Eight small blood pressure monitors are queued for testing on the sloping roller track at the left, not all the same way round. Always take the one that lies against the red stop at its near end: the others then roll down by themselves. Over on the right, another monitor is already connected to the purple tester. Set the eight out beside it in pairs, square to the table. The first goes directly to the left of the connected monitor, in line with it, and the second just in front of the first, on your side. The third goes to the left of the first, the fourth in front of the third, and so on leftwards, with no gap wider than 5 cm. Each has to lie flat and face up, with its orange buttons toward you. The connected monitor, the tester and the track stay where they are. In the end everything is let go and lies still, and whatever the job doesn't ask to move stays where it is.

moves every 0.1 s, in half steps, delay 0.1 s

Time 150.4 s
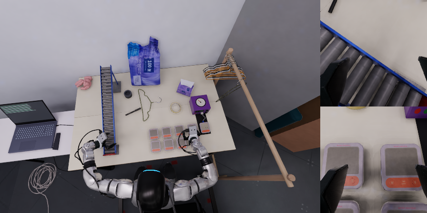C565 R549771328491565576599500512083e566733251 L415763311560565546561500421083e407726248

done
